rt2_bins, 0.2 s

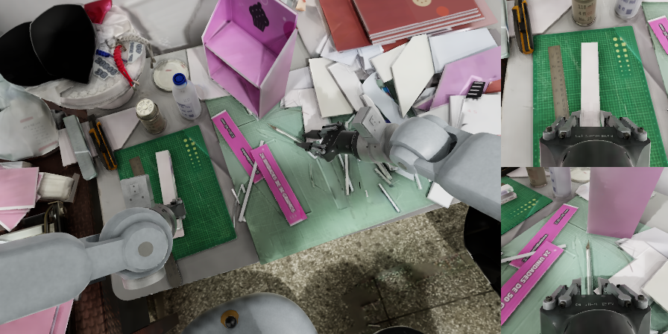R 496 -352 23, 53 41 -74, 62 -79 1, 26. L 451 -4 32, 39 -5 -92, -12 -99 0, 31. Camera 243 -123 766, 29 -11 -95, -34 -94 0

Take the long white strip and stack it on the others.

0 129 129 123 128 128 128 201 129 128 124 128 128 129 203
